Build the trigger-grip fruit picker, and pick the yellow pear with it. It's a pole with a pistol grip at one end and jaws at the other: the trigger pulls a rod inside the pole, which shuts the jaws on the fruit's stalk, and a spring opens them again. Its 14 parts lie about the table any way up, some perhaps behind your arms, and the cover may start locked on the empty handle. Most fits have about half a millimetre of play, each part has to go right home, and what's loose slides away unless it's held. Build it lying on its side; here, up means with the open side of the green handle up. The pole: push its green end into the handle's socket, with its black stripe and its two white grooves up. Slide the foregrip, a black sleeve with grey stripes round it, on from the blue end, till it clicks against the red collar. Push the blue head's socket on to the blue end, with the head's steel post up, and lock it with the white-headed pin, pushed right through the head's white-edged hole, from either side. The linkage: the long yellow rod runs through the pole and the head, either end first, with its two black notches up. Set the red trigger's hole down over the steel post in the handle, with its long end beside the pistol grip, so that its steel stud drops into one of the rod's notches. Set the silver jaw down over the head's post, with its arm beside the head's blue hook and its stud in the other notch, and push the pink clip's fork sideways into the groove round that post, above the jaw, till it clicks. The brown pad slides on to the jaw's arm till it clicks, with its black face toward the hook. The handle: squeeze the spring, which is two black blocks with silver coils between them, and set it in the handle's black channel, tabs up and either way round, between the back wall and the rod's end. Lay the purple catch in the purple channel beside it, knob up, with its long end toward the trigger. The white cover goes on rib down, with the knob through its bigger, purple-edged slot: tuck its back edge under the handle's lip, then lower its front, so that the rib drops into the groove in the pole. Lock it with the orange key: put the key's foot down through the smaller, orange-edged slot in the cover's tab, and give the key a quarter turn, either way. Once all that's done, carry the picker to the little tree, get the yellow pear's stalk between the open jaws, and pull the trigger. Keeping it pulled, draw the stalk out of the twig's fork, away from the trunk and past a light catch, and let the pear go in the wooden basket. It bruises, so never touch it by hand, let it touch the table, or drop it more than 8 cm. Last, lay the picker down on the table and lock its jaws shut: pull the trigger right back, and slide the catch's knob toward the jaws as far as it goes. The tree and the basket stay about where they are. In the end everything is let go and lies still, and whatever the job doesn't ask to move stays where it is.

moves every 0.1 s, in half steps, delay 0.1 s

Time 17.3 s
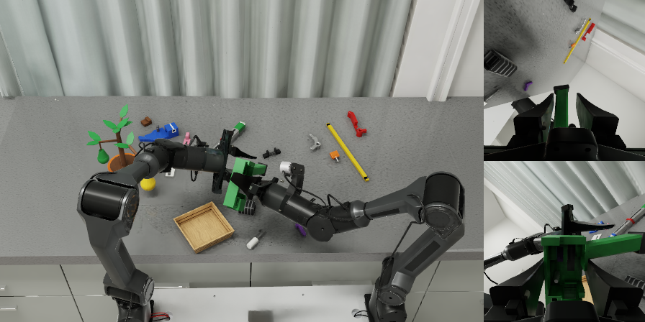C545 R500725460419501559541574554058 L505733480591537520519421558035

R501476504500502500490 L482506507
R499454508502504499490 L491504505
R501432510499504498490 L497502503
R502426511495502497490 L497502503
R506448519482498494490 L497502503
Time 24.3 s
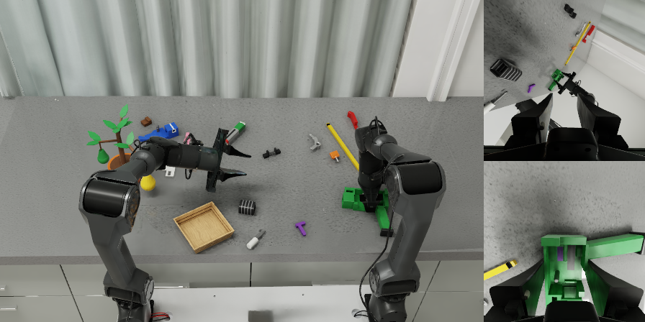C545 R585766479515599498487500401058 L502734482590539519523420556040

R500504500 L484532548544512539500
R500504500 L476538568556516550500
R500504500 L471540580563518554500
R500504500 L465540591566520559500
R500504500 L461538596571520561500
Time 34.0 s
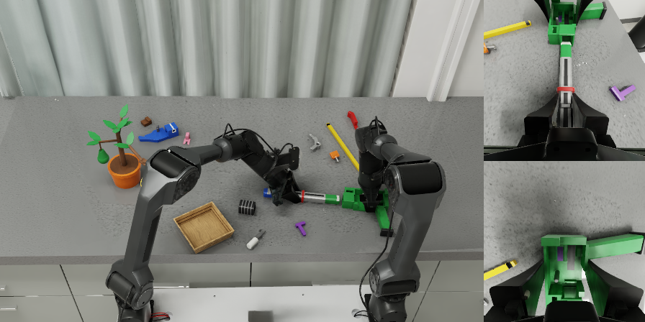C545 R585766479515599498487500401058 L537767484564577492487500401020

R500504500 L502496499
R500504500 L502496499
R500504500 L502496499
R500504500
R500504500
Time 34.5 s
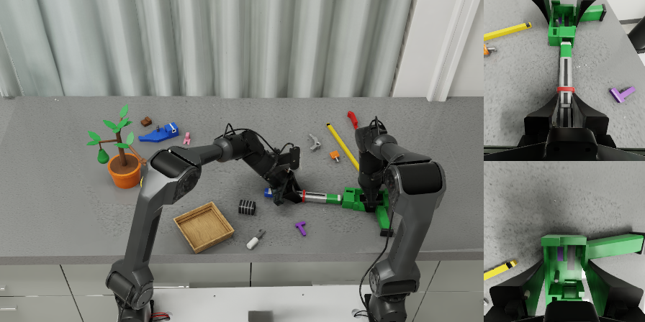C545 R585766479515599498487500401058 L538766484564576492487500401020

R500504500
R500504500
R500504500
R500504500 L503502497499500498490
R500504500 L505504496
R500504500 L505504496
R500504500 L502504499
R500504500 L500504500
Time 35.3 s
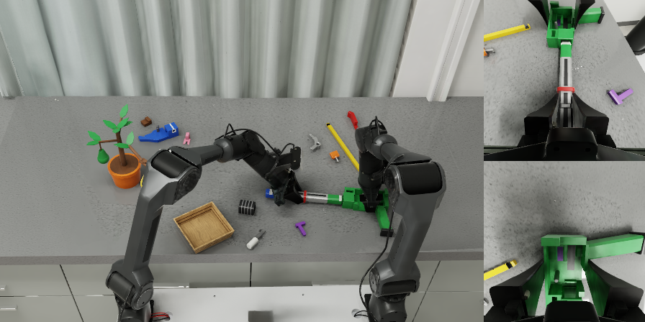C545 R585766479515599498487500401058 L539766483565576491487499401020

R500504500 L498504501
R500504500 L498504501
R500504500 L498504501
R500504500
R500504500
R500504500
R500504500
R500504500
R500504500
R500504500
R500504500 L500500503499498498490
R500504500 L498500507
R500504500 L497500505
R500504500 L498500504
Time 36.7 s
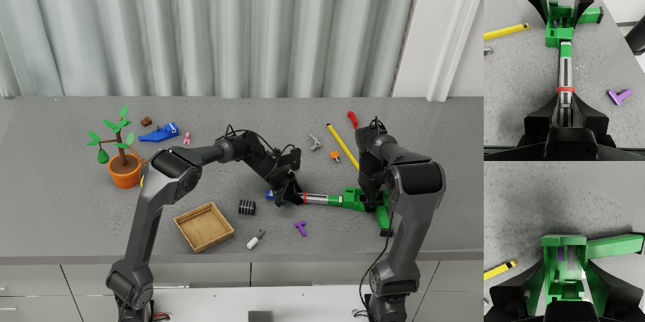C545 R585766479515599498487500401058 L539767483565575490487498401020

R500504500 L498500504
R500504500
R500504500
R500504500
R500504500
R500504500
R500504500
R500504500
R500504500
R500504500
R500504500
R500504500 L502500499
R500504500 L506500498
R500504500 L510500497
R500504500 L511500498
R500504500 L514498498
R500504500 L517498496
R500504500 L517498496
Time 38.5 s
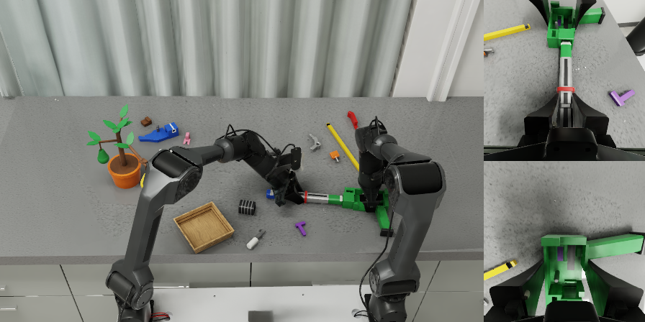C545 R585766479515599498487500401058 L539767483565575490487498401020

R500504500 L517498496
R500504500 L522498495
R500504500 L526498493503502500490
R500504500 L533498493
R500504500 L540498492
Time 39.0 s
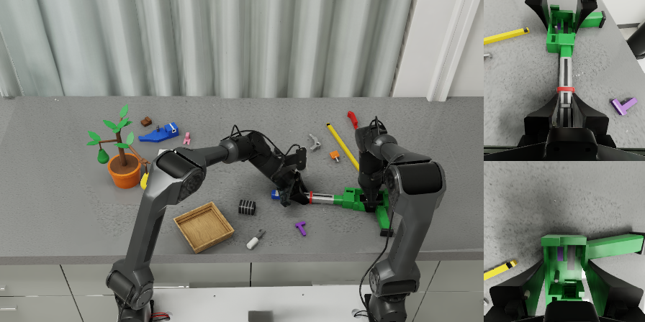C545 R585766479515599498487500401058 L543767483565575490487498401020

R500504500 L536496493
R500504500 L530496492
R500504500 L520498493
R500504500 L518498493
R500504500 L513498494
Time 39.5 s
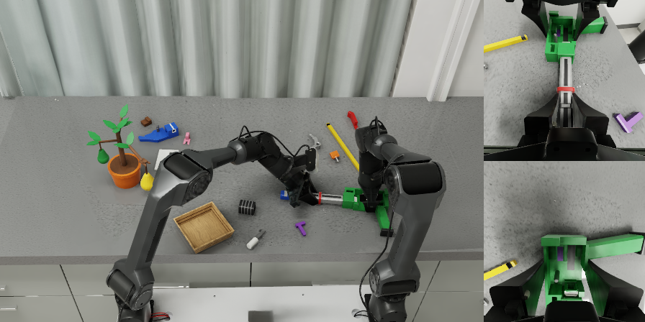C545 R585766479515599498487500401058 L548767482565575490486499401020

R498504501 L512498495
R498504501 L506498498
R497504500 L502498499
R497504500
R497504500
R497504500
R497504500
R497504500
R497504500
R497504500
R497504500
R497504500
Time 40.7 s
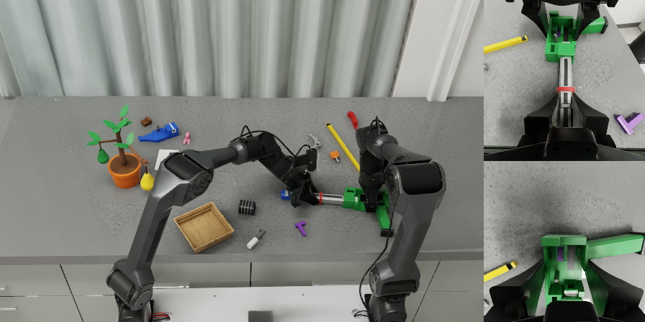C545 R585766479515599498486500401058 L549767482565575490486499401020

R497504500
R497504500
R497504500
R497504500
R497504500 L502500499500498500521
R497504500 L502500499500498500521
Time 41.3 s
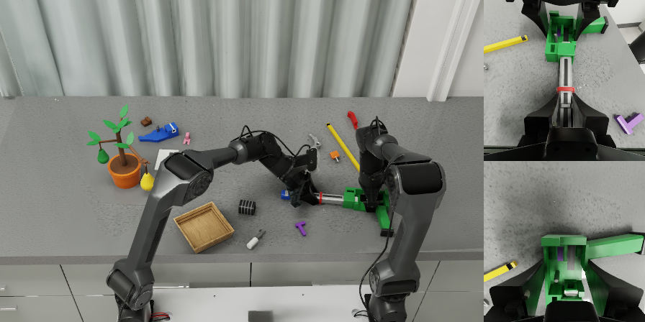C545 R585766479515599498486500401058 L549767482565575490487499401021

R497504500 L502500499500500500516
R497504500 L496500501
R497504500 L494500505
R497504500 L494500505
R497504500 L495500504
R497504500 L497500503
R498504501
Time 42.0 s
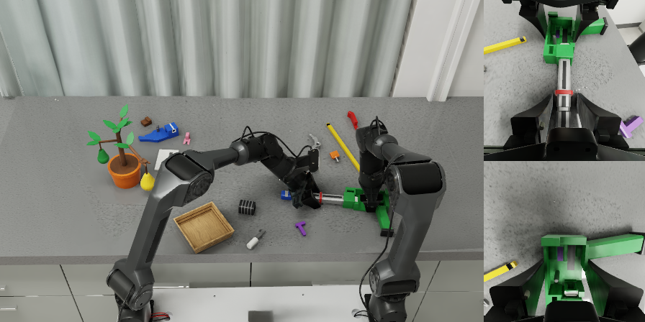C545 R585766479515599498486500401058 L550767482565575491487499401039

R497504500
R497504500
R497504500
R497504500
R497504500
R497504500
R497504500
R497504500
R498504501
R497504500
R497504500
R497504500
R497504500
R497504500 L491480502
R497504500 L484460503
R498504501 L463436503
R497504500 L447418503503500503500
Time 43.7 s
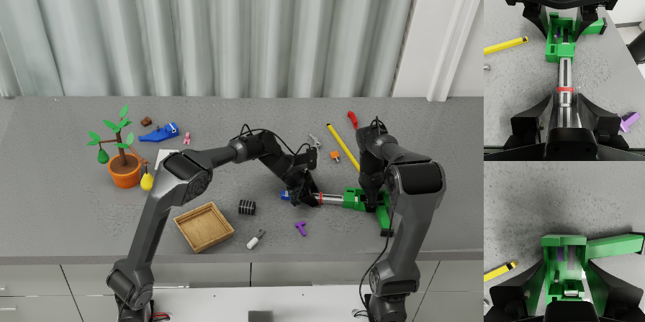C545 R585766479515599498486500401058 L548764482565576491486499401039

R497504500 L423424500504500507500
R497504500 L407440496502498511500
R497504500 L385464486500498516500
R497504500 L370484480500498518500
R497504500 L370504472500500518500
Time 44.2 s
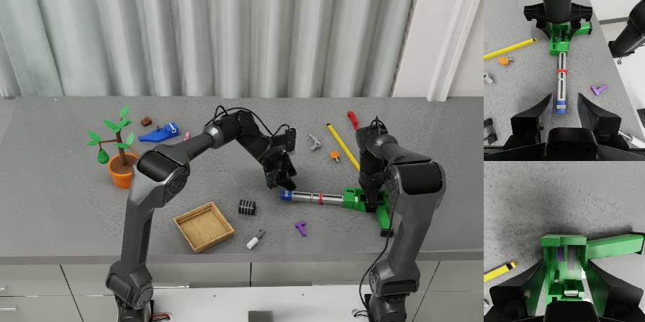C545 R585766479515599498486500401058 L530749482560579493487501401039

R497504500 L378518468500502518500
R498504501 L399534468497502515500
R497504500 L417546468496504514500
R497504500 L440552473495502512500
R497504500 L454552477495502510500
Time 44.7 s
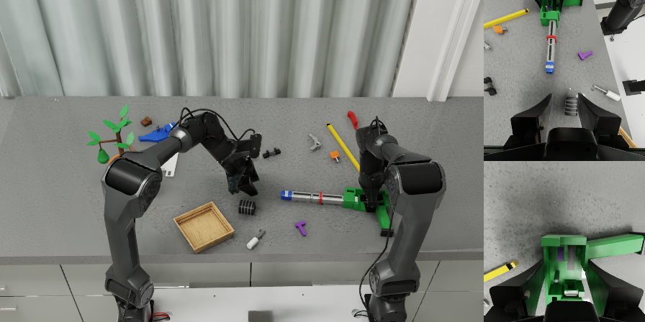C545 R585766479515599498486500401058 L507749476553585495487502401039

R497504500 L474540488495502507500
R497504500 L489530496495500504500
R497504500 L496524501
R497504500 L498524501495498504500
R497504500 L498526501495500504500
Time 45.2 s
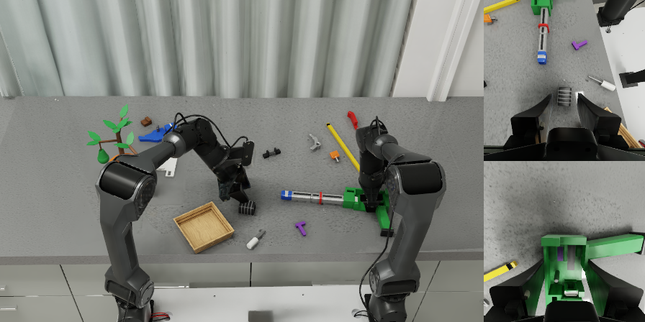C545 R585766479515599498486500401058 L503752474551586494485502401039

R497504500 L498526501495500504500
R497504500 L498522501494500502500
R497504500 L500518500
R498504501 L500512500
R497504500 L502506499
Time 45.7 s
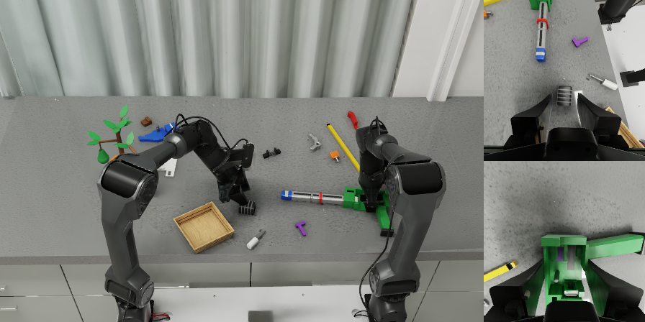C545 R585766479515599498486500401058 L502754474550586492485500401039

R497504500
R497504500
R497504500
R497504500 L507518499500504500513
R497504500 L513536497500510500513
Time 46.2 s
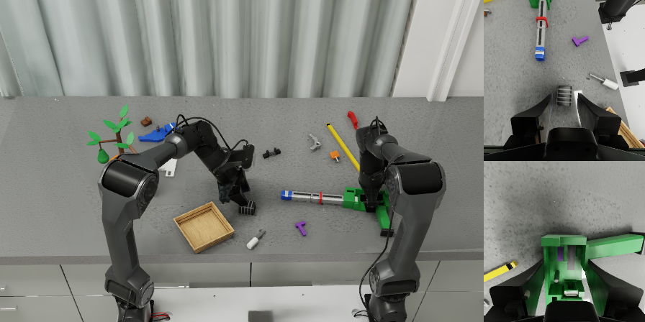C545 R585766479515599498486500401058 L502755474550586492485499401042

R497504500 L516552497500510500506
R497504500 L519558494500510500500
R497504500 L517548496
R497504500 L515538495
R497504500 L510520494
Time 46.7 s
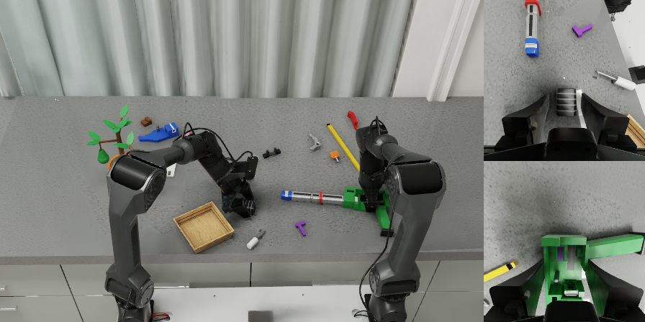C545 R585766479515599498486500401058 L505766474549587490481499402051

R497504500 L508506493
R497504500 L505500493
R497504500 L503498495
R497504500 L503498495
R497504500 L502498493
R497504500 L503496495
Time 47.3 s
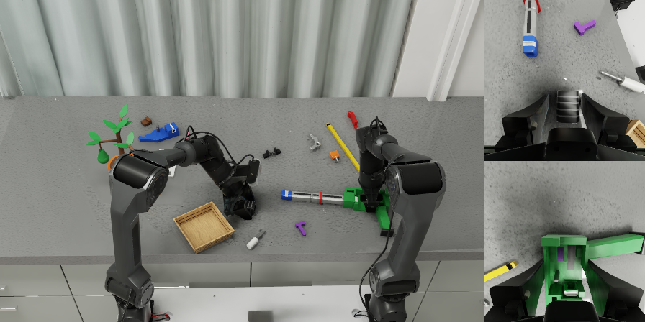C545 R585766479515599498486500401058 L506768474549587490481500402051

R497504500 L502498496
R497504500 L500498497
R497504500
R497504500
R497504500
R497504500
R497504500 L499498498500500500460
R497504500 L499498498500500500460
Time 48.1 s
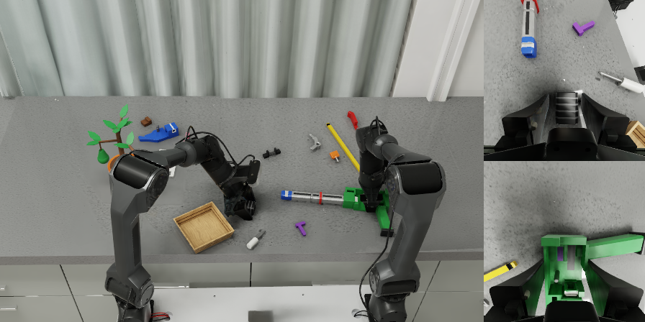C545 R585766479515599498486500401058 L506768474549587490480500402044

R497504500 L499498498500500500463
R497504500 L499498498500500500471
R497504500 L499498498500500500471
R497504500 L499498498500500500471
R497504500
R498504501
R497504500
R497504500
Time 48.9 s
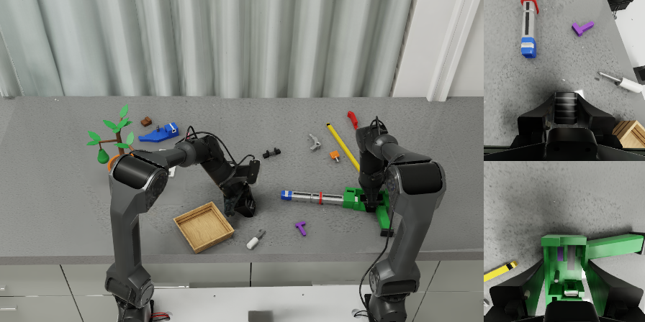C545 R585766479515599498486500401058 L506768474549586490480500402029

R497504500
R497504500
R497504500
R497504500
R497504500
R497504500
R497504500
R497504500
R497504500
R497504500 L501476502
R497504500 L504452502
R497504500 L525448529500496500490
R497504500 L544454554500492497490
R497504500 L556474565500488497490
R498504501 L558490564499488498490
